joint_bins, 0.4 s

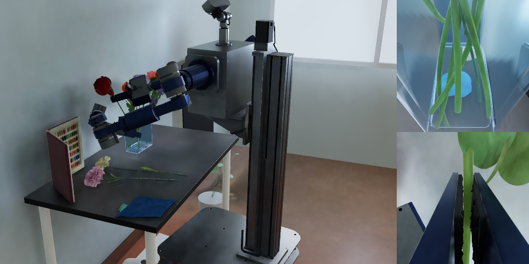R joints -47 97 29 -95 -6 60 16, 569 118 288, 78 55 -30, 63 -66 41, 4. L joints 25 68 -4 -64 -137 40 80, 533 43 97, 7 -89 -45, -100 -9 1, 74. Torso joints 507. Base. Camera -801 1591 844, 49 -80 -34, -85 -52 0

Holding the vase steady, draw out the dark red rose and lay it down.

134 138 134 132 131 135 120 3 128 128 128 128 128 128 128 201 128 128 128 128
